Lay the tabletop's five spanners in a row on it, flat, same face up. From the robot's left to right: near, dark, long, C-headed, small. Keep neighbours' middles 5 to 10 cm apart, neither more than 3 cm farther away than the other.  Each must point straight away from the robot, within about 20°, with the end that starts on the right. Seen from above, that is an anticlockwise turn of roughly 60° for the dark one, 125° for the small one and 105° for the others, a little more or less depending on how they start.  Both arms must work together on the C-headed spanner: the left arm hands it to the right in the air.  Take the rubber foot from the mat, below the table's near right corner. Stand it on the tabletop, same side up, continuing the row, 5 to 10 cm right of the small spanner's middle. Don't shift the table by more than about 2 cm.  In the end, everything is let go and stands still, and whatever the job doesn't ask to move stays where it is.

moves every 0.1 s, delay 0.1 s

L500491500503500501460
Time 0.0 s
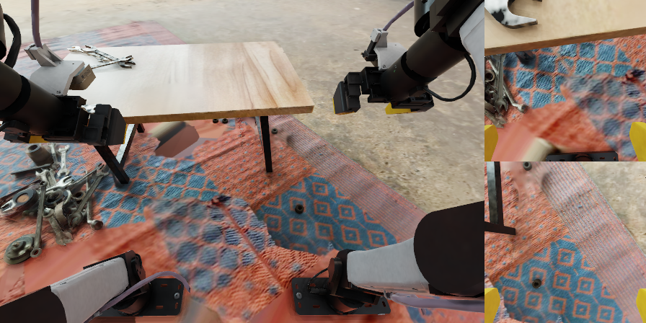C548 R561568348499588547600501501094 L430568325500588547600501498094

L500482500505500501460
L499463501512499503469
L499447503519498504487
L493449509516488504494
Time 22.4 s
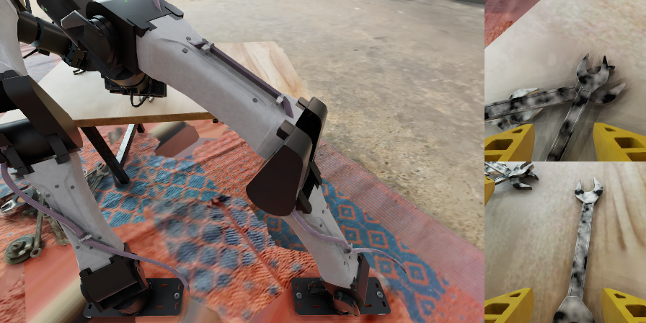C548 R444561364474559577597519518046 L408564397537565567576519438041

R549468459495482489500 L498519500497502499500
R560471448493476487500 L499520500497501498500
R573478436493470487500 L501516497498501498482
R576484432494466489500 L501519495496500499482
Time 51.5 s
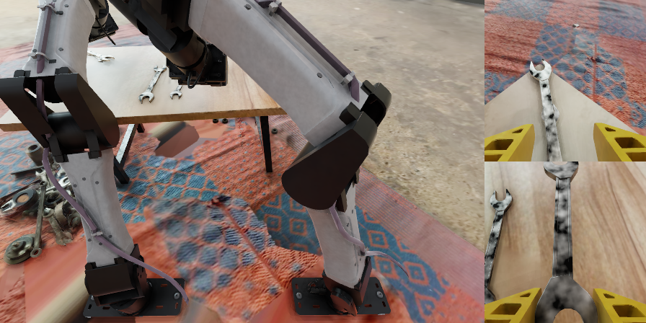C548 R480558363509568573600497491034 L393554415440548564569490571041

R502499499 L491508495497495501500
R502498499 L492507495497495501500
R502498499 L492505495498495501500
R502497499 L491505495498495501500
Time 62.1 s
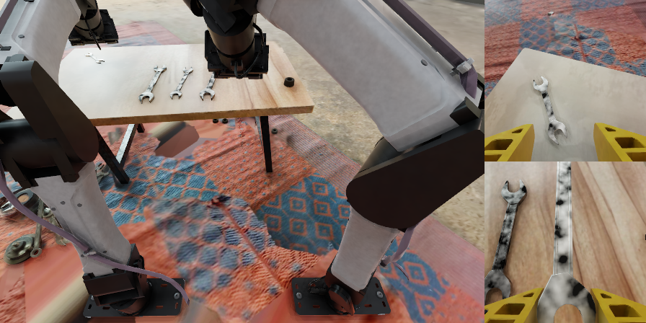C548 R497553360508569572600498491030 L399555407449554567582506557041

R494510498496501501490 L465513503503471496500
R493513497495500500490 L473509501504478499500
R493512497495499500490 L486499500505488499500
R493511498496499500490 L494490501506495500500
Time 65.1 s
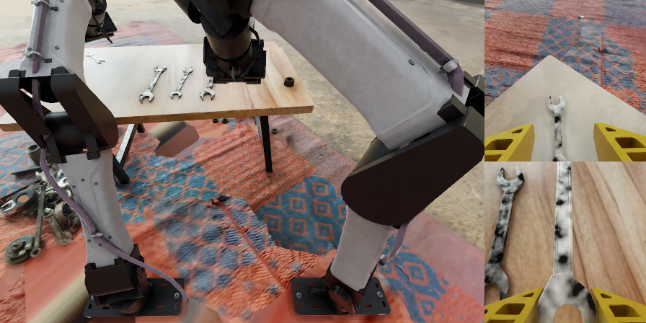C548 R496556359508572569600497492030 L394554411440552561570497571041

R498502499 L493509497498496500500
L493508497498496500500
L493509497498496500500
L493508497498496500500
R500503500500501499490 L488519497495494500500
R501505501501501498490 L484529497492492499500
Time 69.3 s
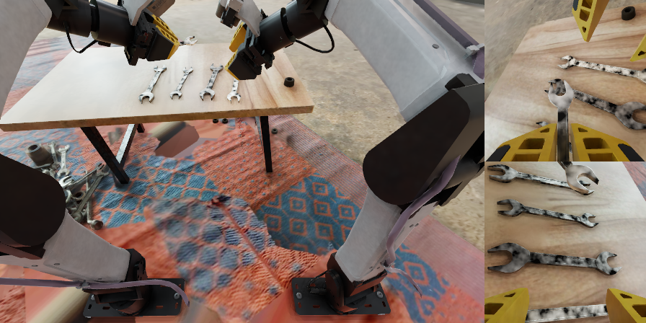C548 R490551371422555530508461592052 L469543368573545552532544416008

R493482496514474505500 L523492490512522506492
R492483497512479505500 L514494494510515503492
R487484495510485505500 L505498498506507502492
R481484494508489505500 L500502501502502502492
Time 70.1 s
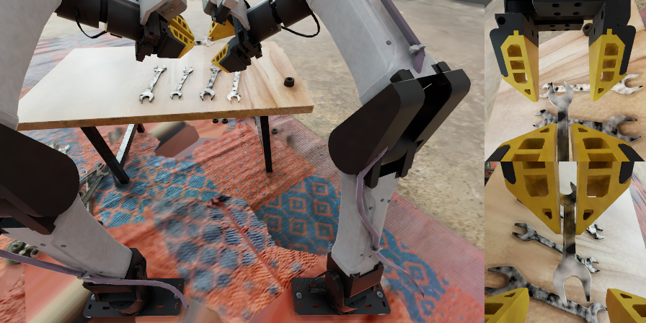C548 R480547370415550516486448585052 L474542366579545542514553417008

R490492496499499503500 L498504502
R495493498 L498504502
R497493499 L499504502
R498493499501499503500 L499504502
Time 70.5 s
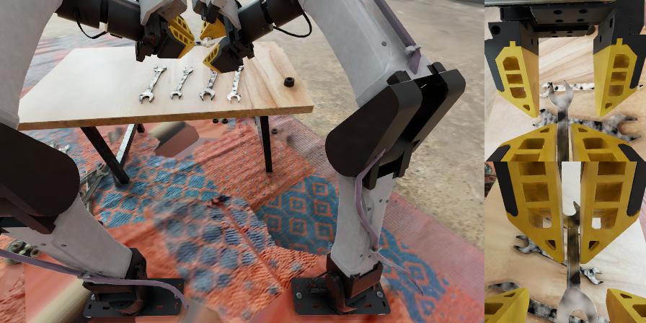C548 R478547369415550516487449585052 L474542366579545542514553417008

R498493498501499503500 L498504502
R498495497 L499504501
R499496495 L499504502
R499496495 L499504502
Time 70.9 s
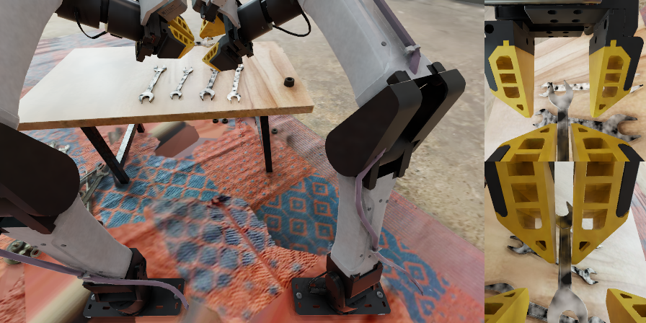C548 R477546370415549518488448584052 L474542366579545542514553417008

R499495494499498502500 L499503501
R499495494499498502500 L499503502
R499495494499498502500 L499503502
R499495494499498502500 L499503501
R499495494499498502500 L499503501
R499495495 L499503501
R499495495 L499503501
R499495496 L499503501
R499495496 L499503502
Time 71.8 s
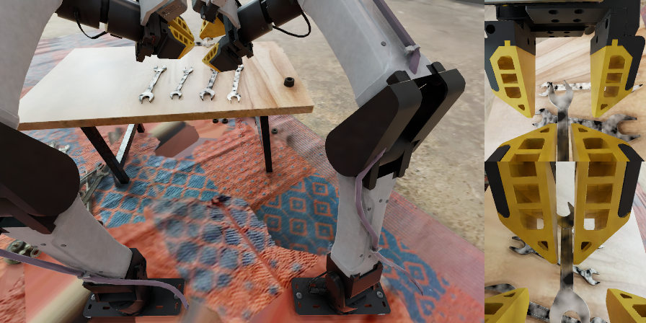C548 R477546370414549517487449585052 L474542366578546542514553416008

R499495497 L499502502
R499495497 L499502501
R499495497
R499495497
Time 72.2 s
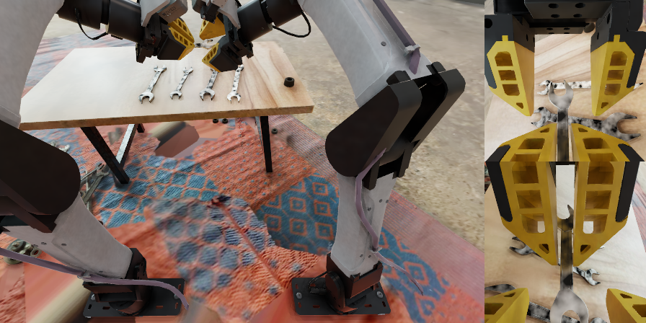C548 R477546370414549517487449585052 L474543366578546542514552416008

R499495497
R498495497500498502460
R498495496500498502460 L499500500
R498495497501499501469 L498500500
R497495496500499501481 L497499501
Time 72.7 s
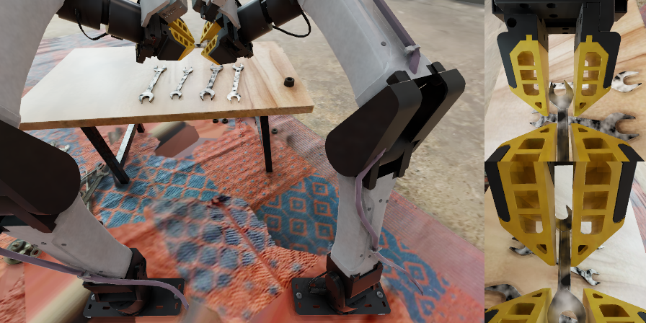C548 R477546370414549517487449585020 L474543366578546542514552416008

R497495496500498501481 L498499501
R496495497501498502481 L498499500
R496495498 L498499501501500501534
R495496497 L497500501501500501534
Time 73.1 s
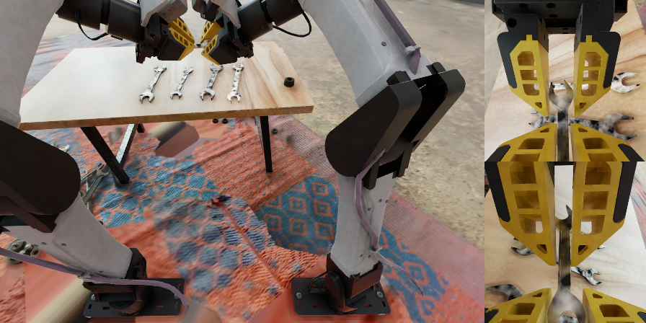C548 R477546369414549516487449585020 L474543365579546541514551415019

R499497499501499501490 L496495499501500501522
R504499501 L494492497
R512500503500500501490 L488484493501499500500
R519502505500501501490 L483479491501498499500
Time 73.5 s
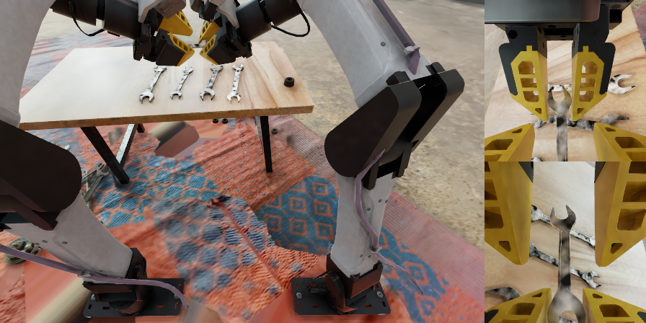C548 R477546369414549516487449585020 L473540363578547541514550415041

R524503505498507502490 L467483490499490497500
R526500504497513504490 L455489490496482495500
R526491498495524506490 L433501486489470491500
R528486494492533508490 L422509479483461487500
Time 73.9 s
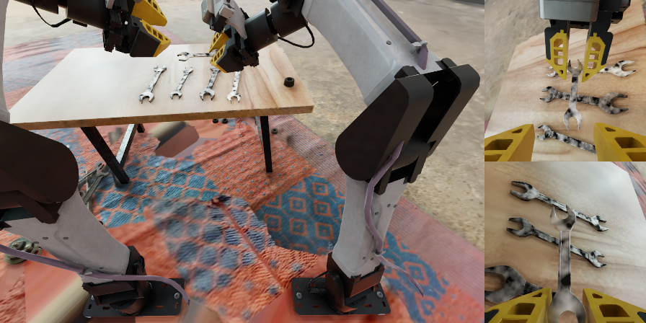C548 R482552372416549524497452588020 L458537362571547553531547417041

R533487493487545510490 L413515477479455484500
R536493495482554512490 L410520480477452483500
R538499499478560513490 L417523484477456483500
R539502503477564514490 L424524486478459485500
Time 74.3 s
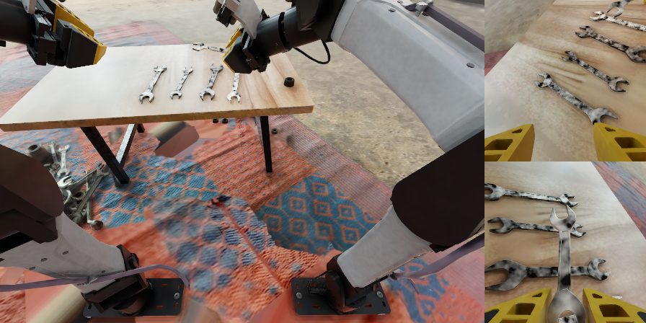C548 R491550368430547553541465584020 L427540355545551574574525438041

R543502508479568515490 L447520490484471488500
R547501508481570515490 L462516495488480491500
R549502507483568514490 L480510497492488494500
R549494508489566513490 L489506498495493497500
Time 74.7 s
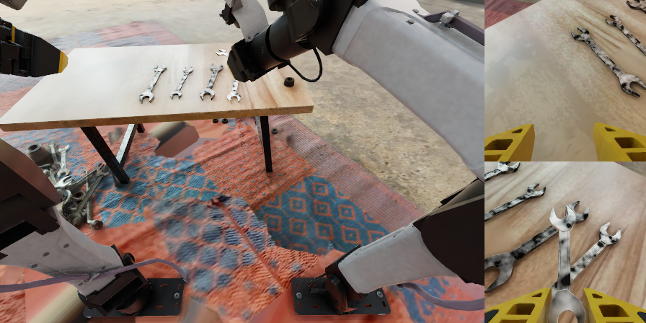C548 R500556366466563570585489551020 L414544353532557576589510455041

R541487512496558512490 L493503498497495499500
R534491512498550510490 L495501498498497499500
R526493510501537508490 L495501498499497499500
R519491509504528507490 L495501499
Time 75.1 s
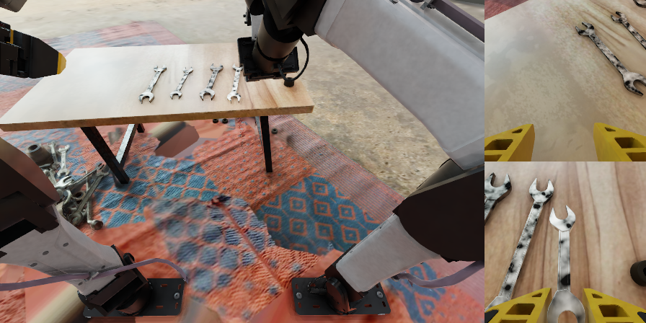C548 R509558367498570571600497505020 L414545353531558575590509457041

R513488507506518505490 L495502499499497499500
R509486506506511503490 L495502499
R506491504504506501490 L495502499
R504496503502504499490 L495502499
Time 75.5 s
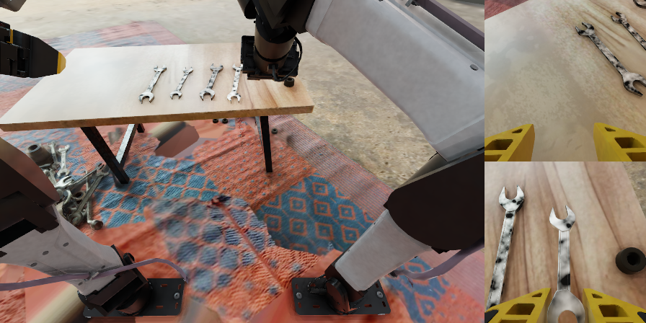C548 R511558368504570571600502492020 L414545353531558575590508457041

R504496503502503498490 L495502499
R504495504502502498490 L496502499
R504493504503502498490 L497502499
R504492504503502499490 L498502499
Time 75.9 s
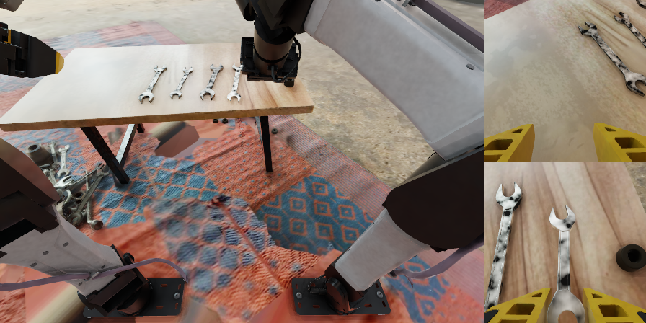C548 R511559368505571570600501492020 L413545353530558576591508458041

R504492504503502499490 L499502499
R504492504504502499490
R504492504504502499490 L499502500
R504492504503502499490
R504492504503502499490
R504492504504502499490
R504492504504502499490
R504492504503502499490
R504492504503502499490
R504492504504502499490
R505492507505503497490
R506493509507504496490
R506496511508505495490
R507502511508505494490
R508507507506504494490
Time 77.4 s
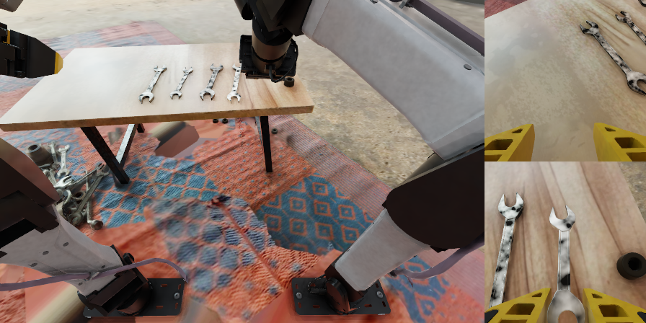C548 R510559370507567574599501490020 L412545353529558576591508459041

R509506505505503494490
R510502502505503495490
R510498500505502496490
R510493498505502497490
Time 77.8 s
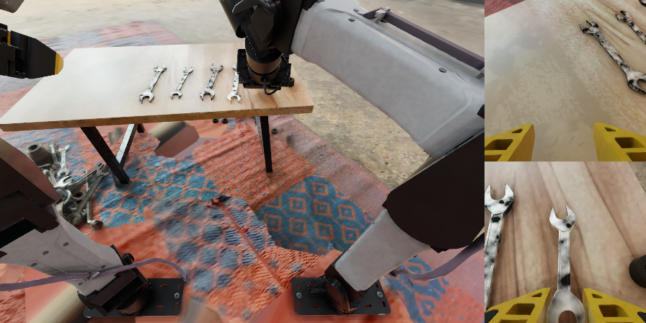C548 R510566372510567573599498489020 L412545353530558576591507459041

R509489498505502498490
R509487499506502498518
R509488499506502498518
R508483498504502498515
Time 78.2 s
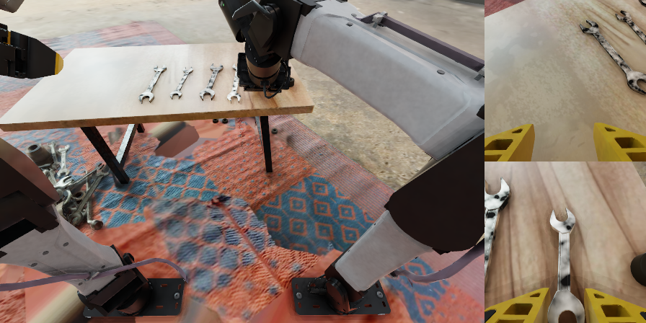C548 R510565372510566574599498488036 L412545353530558576591507459041

R506480497502501498500
R506466496
R505454498503500501500
R520457485
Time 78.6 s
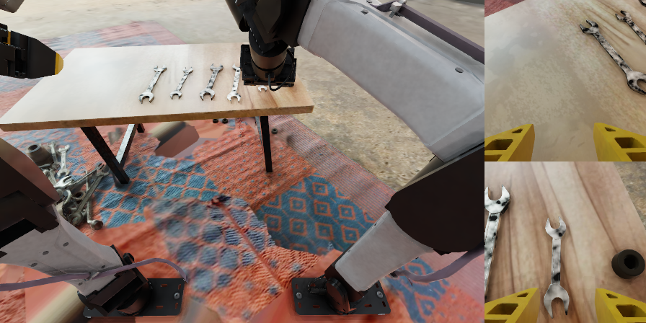C548 R513558369511567573599497488037 L412545353530558576591507459041

R534464473502499501500
R554473454502498501500
R571472443504498503500
R573478439504498501500
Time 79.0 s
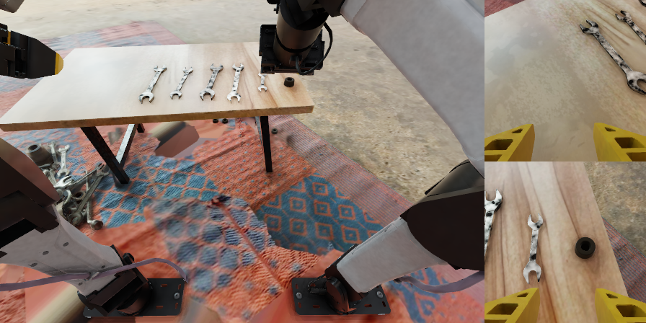C548 R526549356508568573599500489037 L412545353530558576591507459041

R563485446503497499500
R538497468500495497500
R518504485498495496500
R505507496497495496500
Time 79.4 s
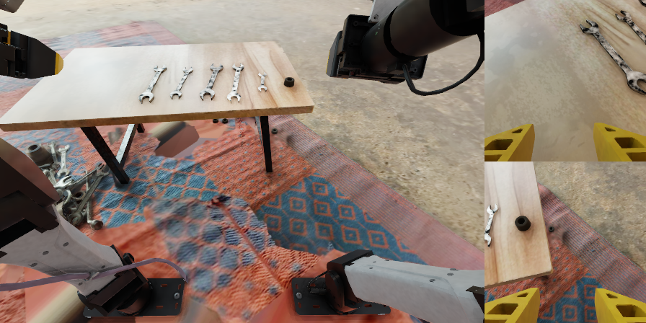C548 R543542340506562578599504489037 L412545353530558576591507459041

R502508500497497496500
R503507501497498497500
R504507502497500497500
R504505501498500497500
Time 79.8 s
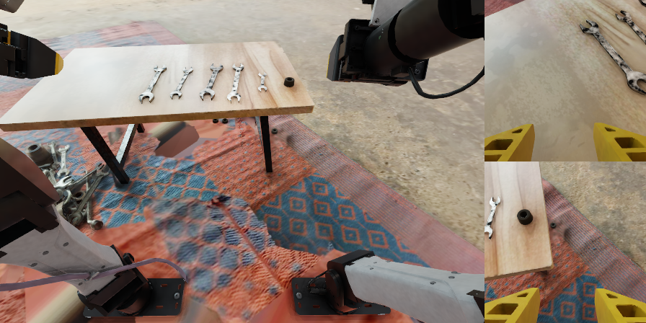C548 R543544341504564576600503492037 L412545353530558576591507459041

R504504501499501497500
R504504501499501497500
R504504501499501497500
R505504502499501497500
R505504502499501497500
R504503501
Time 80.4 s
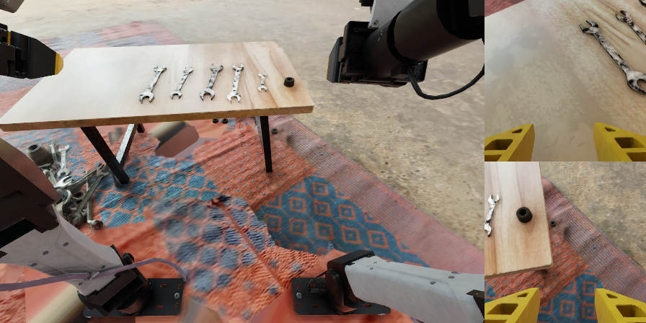C548 R543544341505565576600502492037 L412545353530558576591507459041

R504502501
R504502501
R504501501
R504501501
R504501501
R504501501
R504501501
R504501501
R504501501
R504501501
R504500501
R503499501
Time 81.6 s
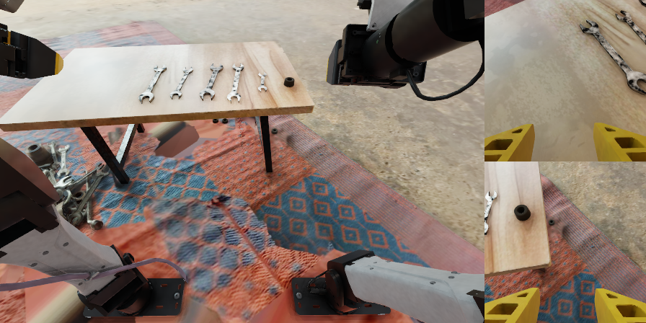C548 R543545341505566575600501492037 L412545353530558576591507459041

R503499501
R503499501
R502499501
hold
